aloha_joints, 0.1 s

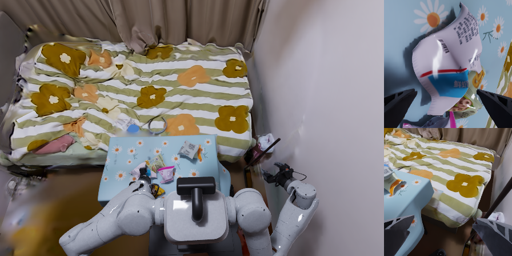R joints -131 -75 151 -121 10 29 72, 250 -413 241, 75 31 -58, 37 -93 -2, 79. L joints -49 30 104 -127 -152 -42 16, 270 262 63, 58 0 -82, 81 16 57, 78. Camera -113 29 1383, 47 -3 -88, -3 -100 2
[-0.851, 0.520, 1.811, -2.214, -2.659, -0.731, 0.284, 0.99, -2.287, -1.310, 2.640, -2.119, 0.183, 0.499, 1.251, 1.00]

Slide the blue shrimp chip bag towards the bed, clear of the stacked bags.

[-0.877, 0.530, 1.831, -2.193, -2.650, -0.722, 0.288, 1.00, -2.287, -1.310, 2.640, -2.119, 0.183, 0.499, 1.251, 1.00]
